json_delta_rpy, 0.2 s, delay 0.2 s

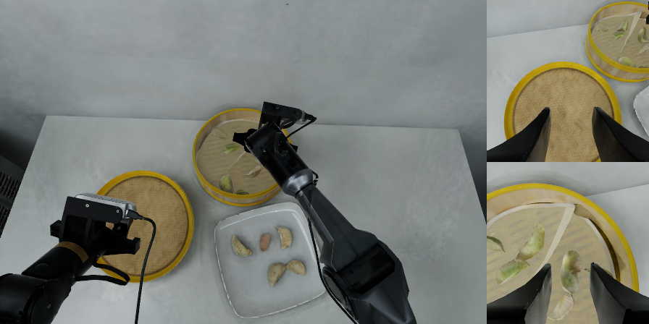R 525 -42 100, 48 -4 -87, -20 -98 -6, 37. L 302 238 214, 68 -11 -73, -19 -98 -3, 39. Camera 149 0 777, 43 1 -90, 2 -100 -1

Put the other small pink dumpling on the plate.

{"right": {"position": {"x": -2.9, "y": -17.3, "z": 22.6}, "rotation": {"roll": -0.2, "pitch": -0.7, "yaw": 1.3}, "grip": 0.38}, "left": {"grip": 0.27}}
